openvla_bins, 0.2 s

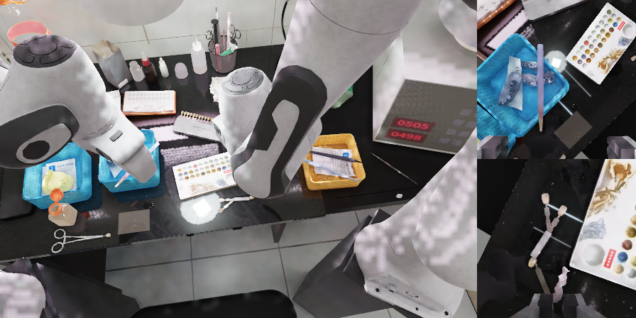R 26 30 749, 7 55 83, -58 -65 48, 7. L -237 3 645, 1 49 87, 81 51 -30, 77. Camera 728, -1 -48 -88

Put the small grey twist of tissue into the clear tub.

132 119 123 129 136 145 2 128 128 128 128 128 128 255
